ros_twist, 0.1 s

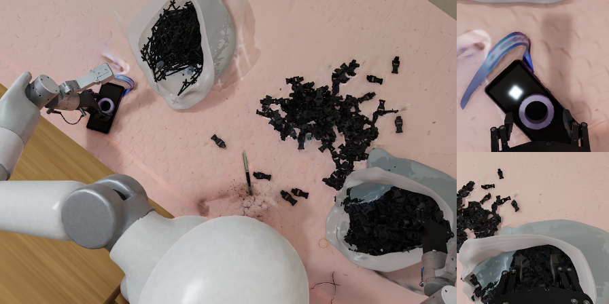R 454 -295 230, 75 27 -60, 31 -95 -3, 40. L 125 585 41, 34 -9 -94, -26 -97 0, 70. Camera 110 56 1194, 14 12 -98, 66 -75 0

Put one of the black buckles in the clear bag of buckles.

right_twist: {linear: {x: -0.073, y: 0.228, z: -0.083}, angular: {x: -0.07, y: 0.19, z: 0.50}}
right_gripper: {position: 0.038}
left_twist: {linear: {x: -0.009, y: -0.100, z: 0.080}, angular: {x: -0.01, y: -0.08, z: -0.60}}
left_gripper: {position: 0.070}
